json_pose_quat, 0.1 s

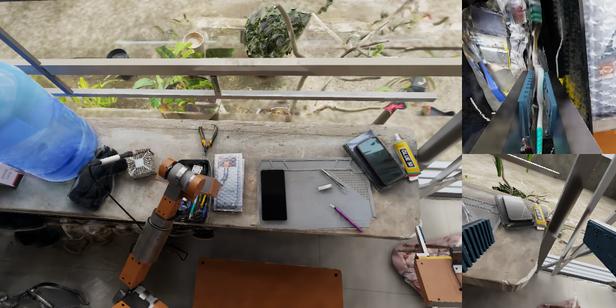R 392 -401 143, 94 -1 -35, 10 -96 27, 88. L 492 235 37, 10 -1 -100, -20 -98 -1, 10. Camera 304 33 870, 34 12 -93, 8 -99 -10
{"right": {"position": [0.392, -0.401, 0.143], "rotation": [0.086, 0.812, 0.119, 0.564], "gripper": 0.088}, "left": {"position": [0.492, 0.235, 0.037], "rotation": [0.001, -0.994, 0.100, -0.048], "gripper": 0.010}}

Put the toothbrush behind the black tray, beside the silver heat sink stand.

{"right": {"position": [0.391, -0.402, 0.141], "rotation": [0.087, 0.812, 0.119, 0.564]}, "left": {"position": [0.496, 0.234, 0.052], "rotation": [0.001, -0.994, 0.098, -0.052], "gripper": 0.000}}
